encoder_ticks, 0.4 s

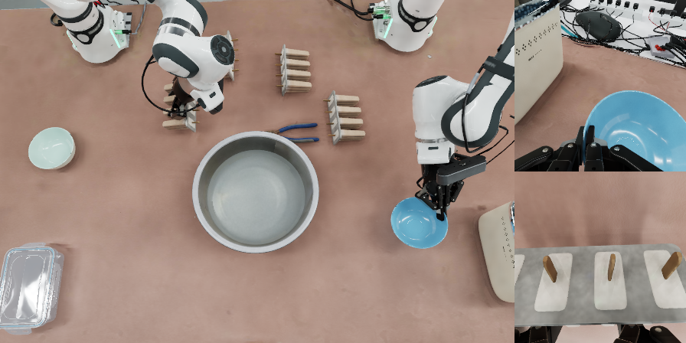R joints 9 25 45 -128 -32 109 -13, 278 -247 81, -8 -55 -83, 100 -1 -9, 61. L joints 30 26 -37 -128 133 147 -143, 646 489 112, 76 21 -61, 33 -94 9, 7. Camera 830 29 1042, -32 -2 -95, 2 100 -3
2148,2332,2564,592,1684,3284,1902,61,2392,2347,1628,593,3563,3721,421,7

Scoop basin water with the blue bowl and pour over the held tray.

2182,2292,2536,551,1652,3286,1936,21,2432,2413,1632,591,3613,3723,313,0
